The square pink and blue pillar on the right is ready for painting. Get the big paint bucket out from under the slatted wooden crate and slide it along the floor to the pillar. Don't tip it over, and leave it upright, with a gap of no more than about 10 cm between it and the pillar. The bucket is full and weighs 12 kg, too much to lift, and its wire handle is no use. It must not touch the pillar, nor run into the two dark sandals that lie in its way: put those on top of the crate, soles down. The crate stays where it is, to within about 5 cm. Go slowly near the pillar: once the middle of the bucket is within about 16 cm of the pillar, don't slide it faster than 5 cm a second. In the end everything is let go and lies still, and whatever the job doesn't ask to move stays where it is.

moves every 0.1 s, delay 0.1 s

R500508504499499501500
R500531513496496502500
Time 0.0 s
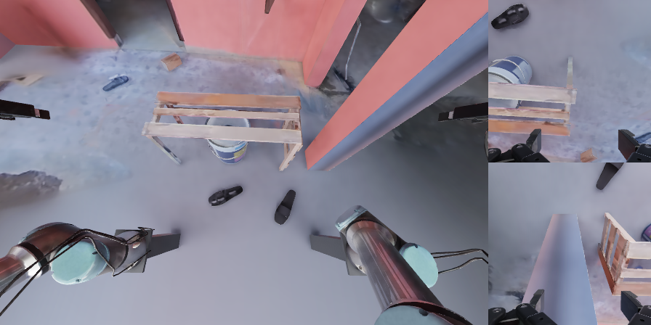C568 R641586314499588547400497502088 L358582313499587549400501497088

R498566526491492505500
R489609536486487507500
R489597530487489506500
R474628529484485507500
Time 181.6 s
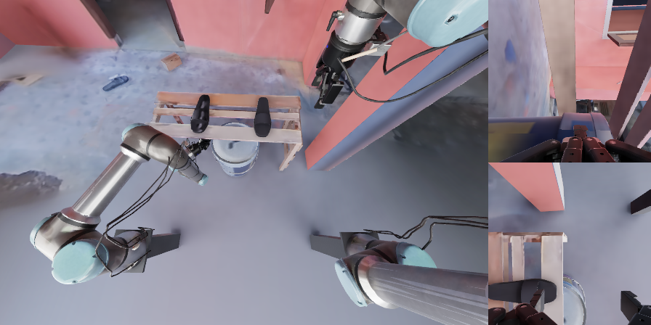C568 R555594339500600500493500400088 L446720382570508571505400506000

L504491483501497500500
L502492481501496500500
L502493478501495499500
L501493477501495499500
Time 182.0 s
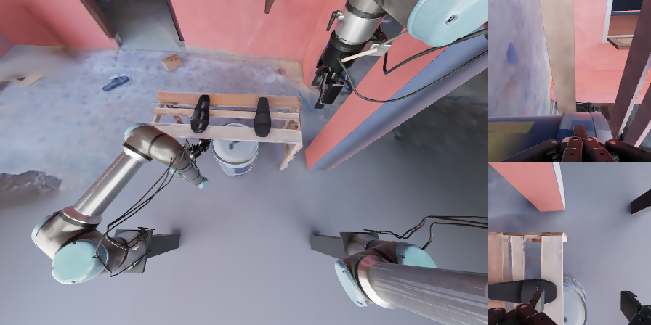C568 R555594339500600500493500400088 L445719379567508574506400506000

L502493480501496499500
L502494480501496499500
L502494479501496500500
L502495479501496500500
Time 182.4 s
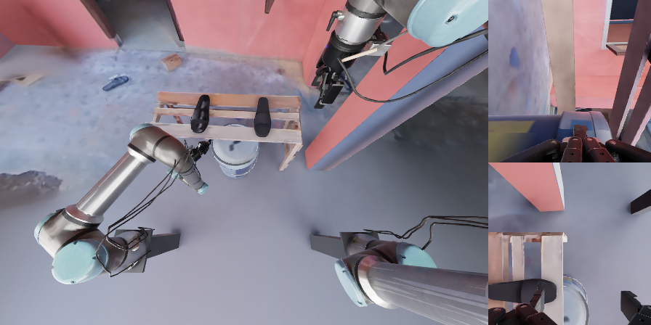C568 R555594339500600500493500400088 L445719375564508577505400506000

L503496478501495500500
L503495472501494500500
L504493466501493500500
L506490461502492499500
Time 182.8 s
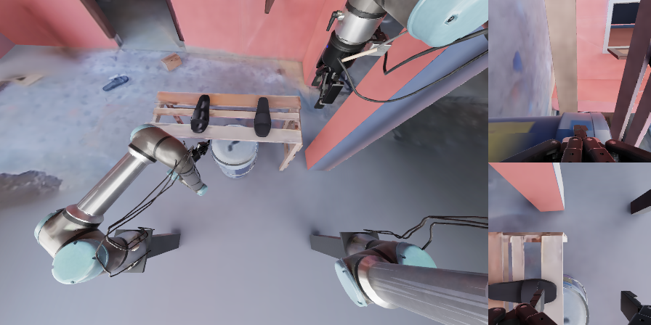C568 R555594339500600500493500400088 L442720374561509578506400507000

L507491460501493499500
L509490457501492499500
L510491454501492499500
L511490449501491499500
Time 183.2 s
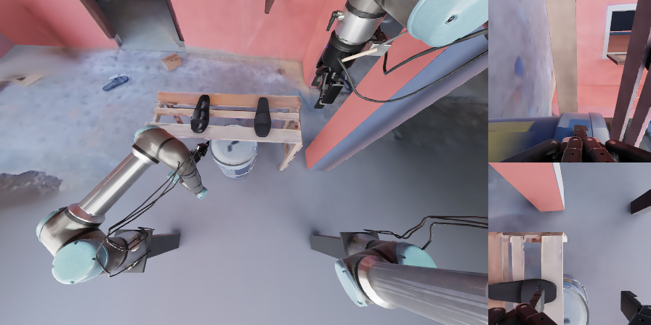C568 R555594339500600500493500400088 L441720372558509581505400507000

L513491450501492499500
L513491443501489500500
L513489436501487499500
L515491441501490499500
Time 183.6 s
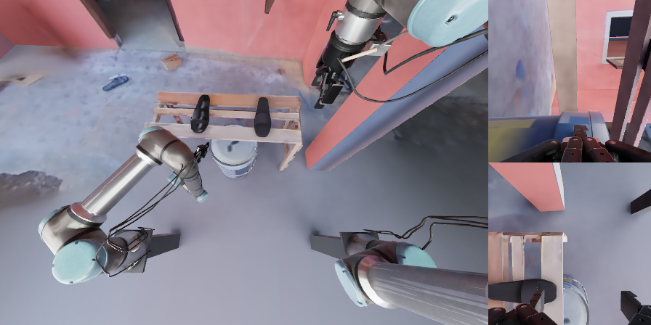C568 R555594339500600500493500400088 L441720370555509583505400507000

L516491438501488500500
L517490432501486500500
L500500500500500500500
L500500500
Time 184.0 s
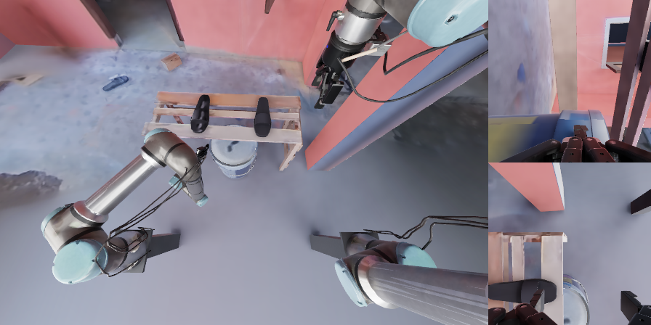C568 R555594339500600500493500400088 L441720367552509585505400508000

L499499497
L499498497
L499499497
L499499498
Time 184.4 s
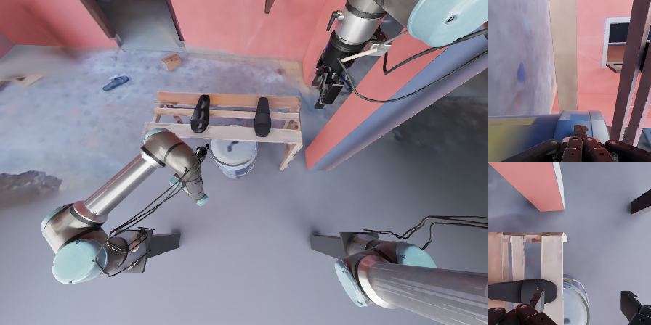C568 R555594339500600500493500400088 L440720367552509585505400508000

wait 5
L500499501501501499500
L500499502503501498500
L499498505507504495500
L497498507511505492500
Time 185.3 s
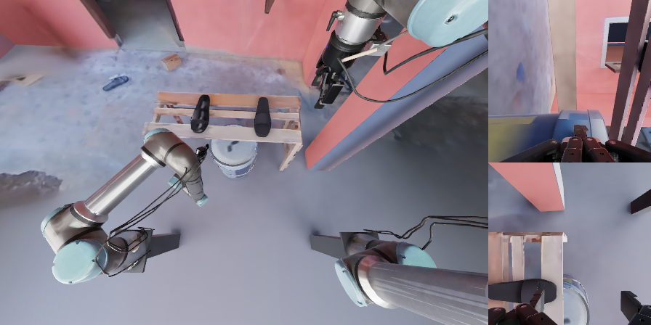C568 R555594339500600500493500400088 L440719367552508585504400507000

L496497508513507490500
L495497509515507488500
L495496508515508489500
L496497508514507489500
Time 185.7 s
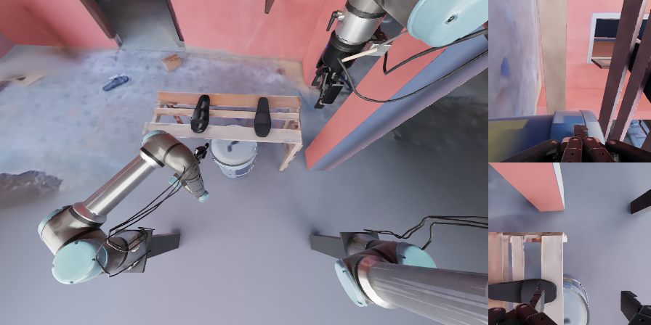C568 R555594339500600500493500400088 L440719369557495582496400496000

L496497507513507490500
L497497507512506490500
L497497507511506491500
L498498505509504493500
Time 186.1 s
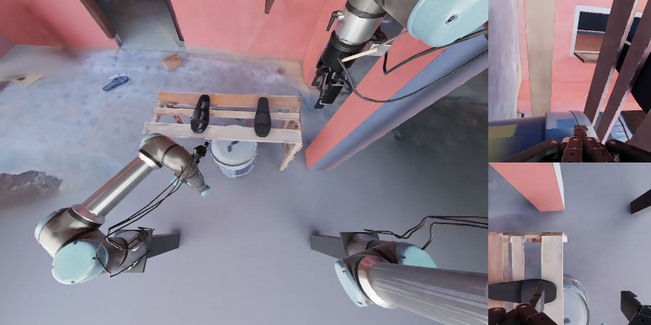C568 R555594339500600500493500400088 L439718371561479577486402484000

L499498505508504494500
L500499504507504495500
L501499504507504495500
L501499504506503495500
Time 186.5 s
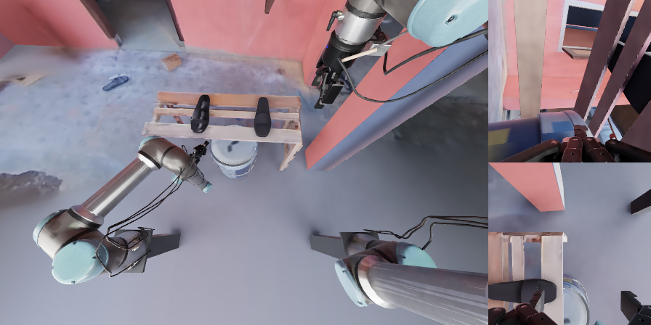C568 R555594339500600500493500400088 L439717372562471573481404478000

L502499504506503495500
L501499503505502496500
L502499502504502497500
L502500502503502497500
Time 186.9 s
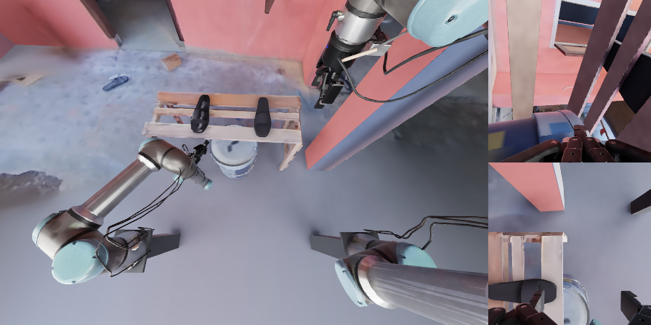C568 R555594339500600500493500400088 L439717373562466570477406474000

L503500501503502498500
L503500501502502498500
L504500501502502498500
L503500501
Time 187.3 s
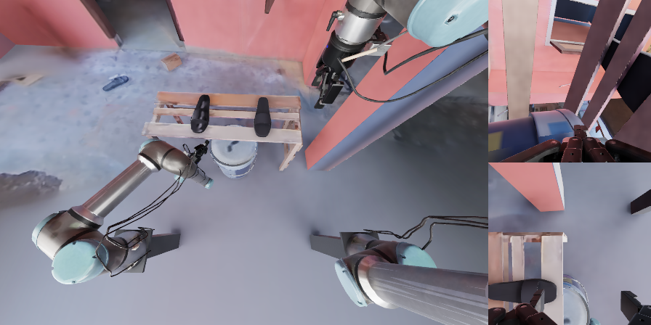C568 R555594339500600500493500400088 L440717373563462568474407472000

L503500501
L503500500
L503500500
L503500500
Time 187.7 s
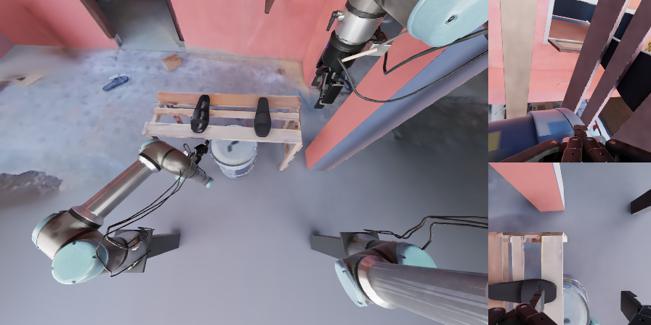C568 R555594339500600500493500400088 L440717373563461567473408472000

L502501500
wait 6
L502499500
L503499500
L505498500
L506497500
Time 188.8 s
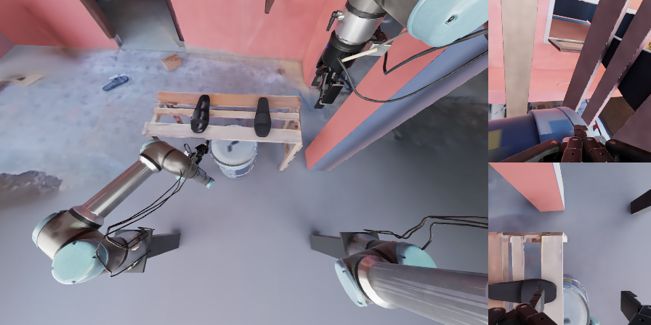C568 R555594339500600500493500400088 L441717373563461567473408472000

L507495501
L507494501
L509493501
L510492500
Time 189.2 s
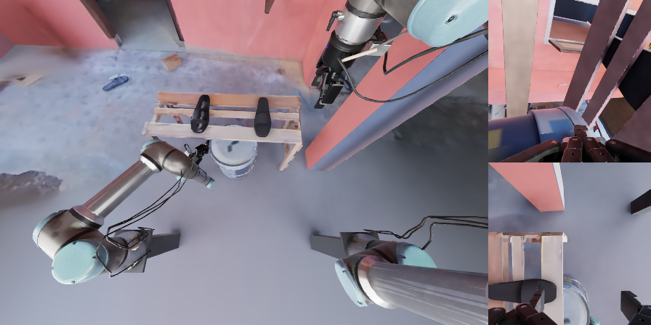C568 R555594339500600500493500400088 L441717373563461568473408472000

L511492500
L512491500
L513490499
L513491499
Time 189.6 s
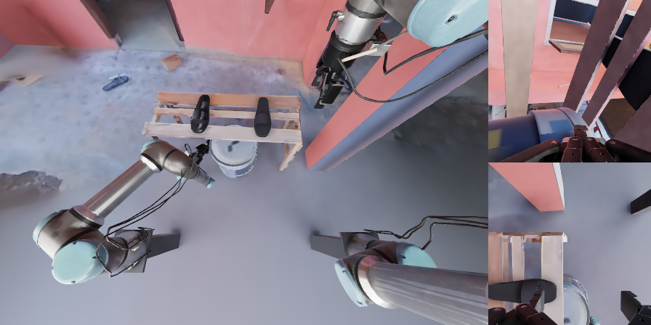C568 R555594339500600500493500400088 L443716374562462568474408472000

L511491497
L511491496501500500500
L509492493
L508491492502499500500
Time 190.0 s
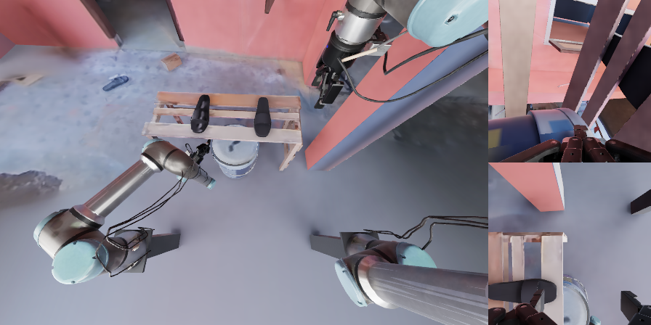C568 R555594339500600500493500400088 L444715373562462569474408472000

L506492489502498500500
L505493488502497500500
L504494486502497499500
L504494484502496499500
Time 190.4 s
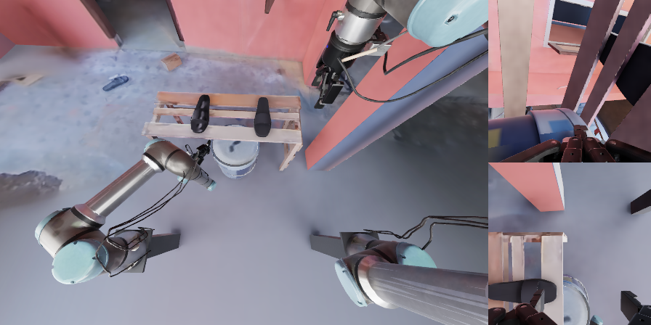C568 R555594339500600500493500400088 L444715372560462570475408471000

L504494482501495499500
L505494477502494499500
L506493470502492499500
L509490463502490499500
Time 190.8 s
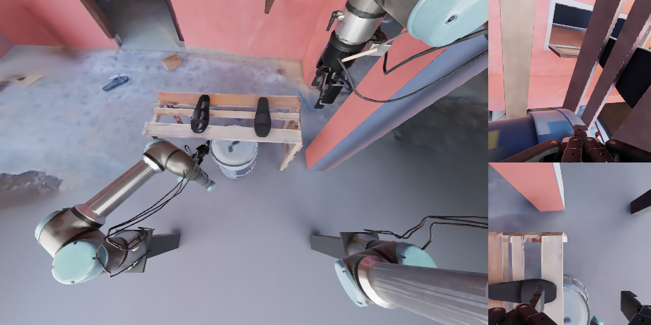C568 R555594339500600500493500400088 L441716373560463571475407472000

L513488459503489499500
L513487454503488499500
L514488457503489500500
L515488455503488499500
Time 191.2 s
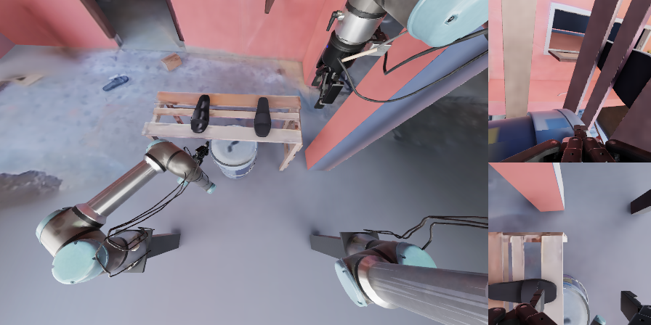C568 R555594339500600500493500400088 L441716371557462573476407471000

L515487448503486500500
L517488449503488500500
L517487447503487500500
L518487441503484500500
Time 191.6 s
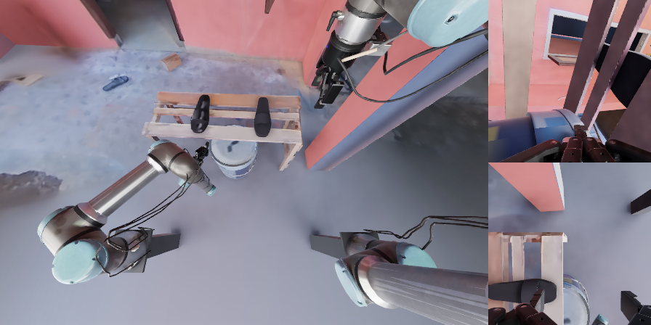C568 R555594339500600500493500400088 L440716368552462577477408469000

L520487441503486500500
L520487440503485500500
L522487440503486500500
L523487434503484500500
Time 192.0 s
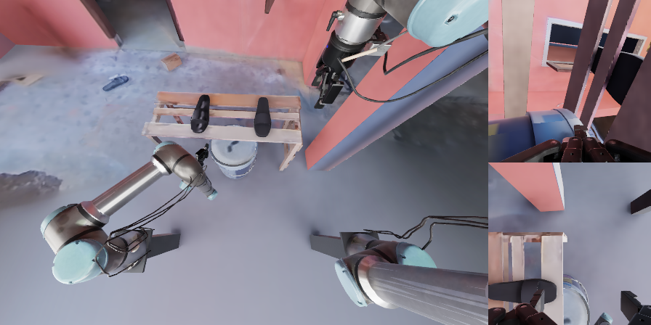C568 R555594339500600500493500400088 L440715364546461580479408467000

L524488440503487500500
L525488436503484500500
L526487434503483500500
L526488439502486500500
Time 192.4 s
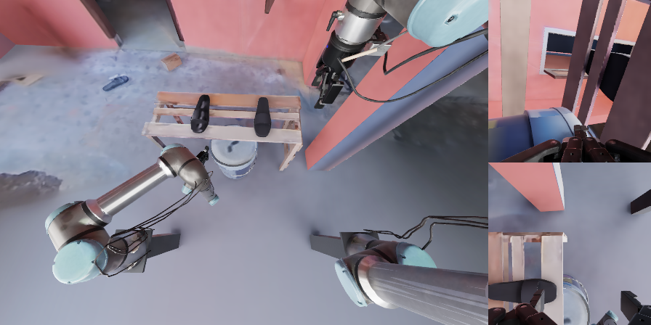C568 R555594339500600500493500400088 L441715361542460581481408465000

L526489441502486500500
L528488435502485500500
L529489438501486501500
L530489437502485500500
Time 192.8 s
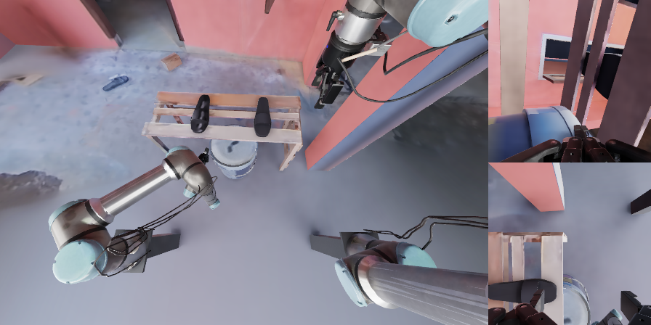C568 R555594339500600500493500400088 L440714358539460583482409464000

L533489434501484500500
L534487430502482500500
L536486430502482501500
L533490437501484500500
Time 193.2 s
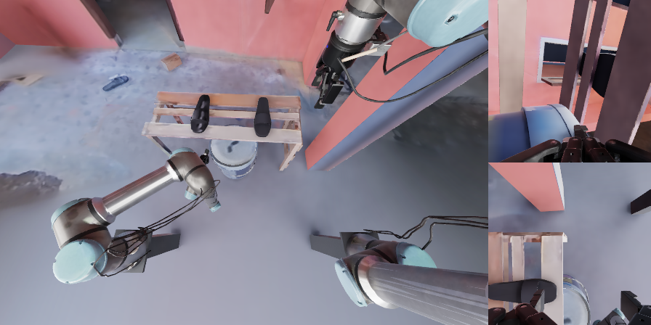C568 R555594339500600500493500400088 L441714354535459584484409462000

L529493449500488501500
L532493446500487501500
L530495452499488501500
L531494450499487501500
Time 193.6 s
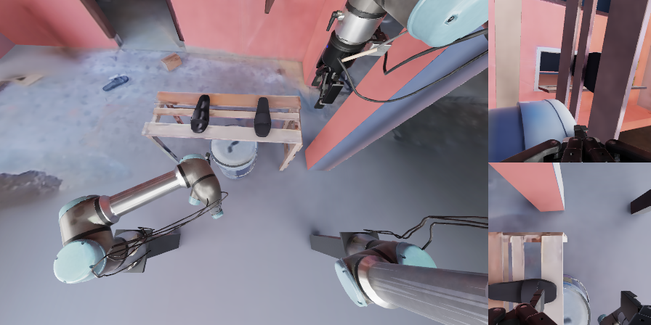C568 R555594339500600500493500400088 L444712347527457586487410459000

L531495453499488500500
L532495450499485500500
L534495446499484500500
L531497454498487500500
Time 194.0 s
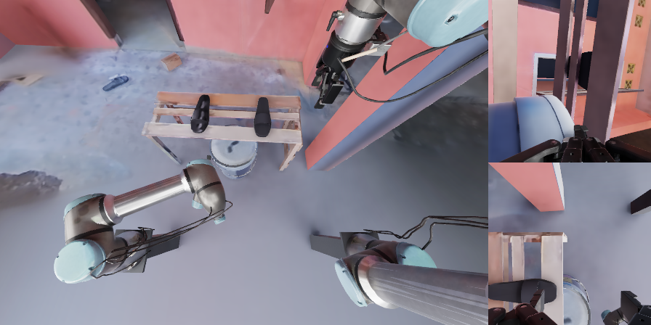C568 R555594339500600500493500400088 L446711342522456587489410458000

L523500467498490500500
L517500475498491500500
L519500474498490500500
L518500478498492500500
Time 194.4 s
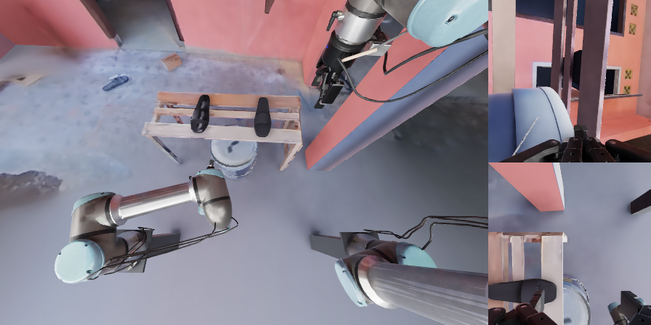C568 R555594339500600500493500400088 L451711335516457589493410457000

L513500484499494500500
L509499489499495500500
L507498492500496500500
L506497494500497500500
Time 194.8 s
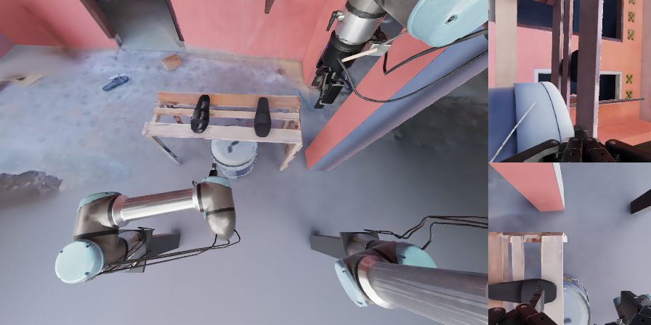C568 R555594339500600500493500400088 L454711331511458590496409458000

L505497496500497499500
L504497497
L504497497500497499500
L504497498
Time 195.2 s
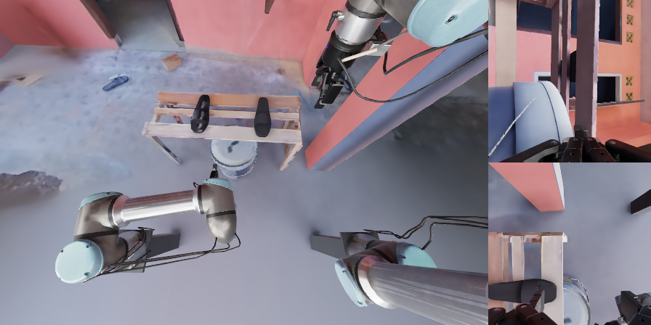C568 R555594339500600500493500400088 L455711329508458590496409458000

L504497498
L503497498
L503498499500498500500
L503498499
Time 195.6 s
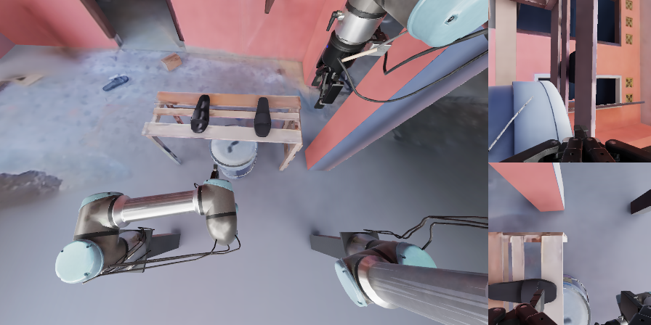C568 R555594339500600500493500400088 L456710329507458590497409458000

L503498500
L503497500
L503497500501498500500
L503497499
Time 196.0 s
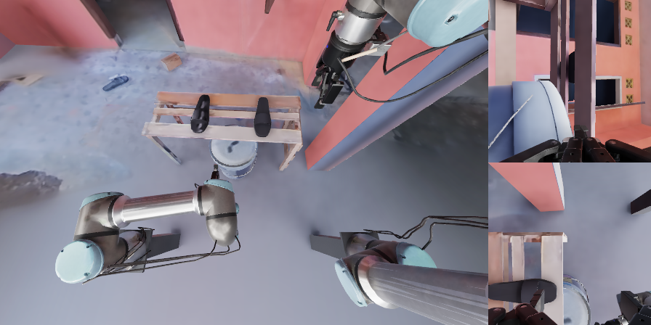C568 R555594339500600500493500400088 L457710329506458591498409458000

L502497500
L502497500
L502497500500498499500
L502497500
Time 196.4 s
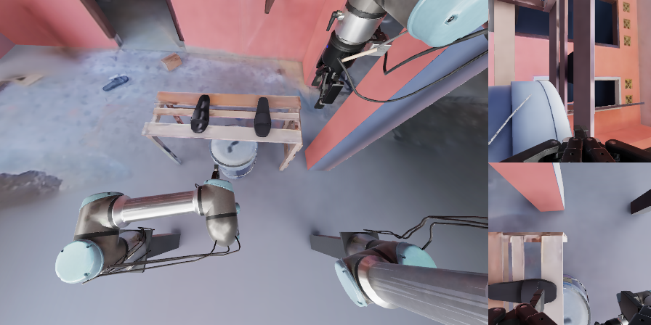C568 R555594339500600500493500400088 L457710329505457590499410457000

L502497500
L502498501
L501498502
L500499502
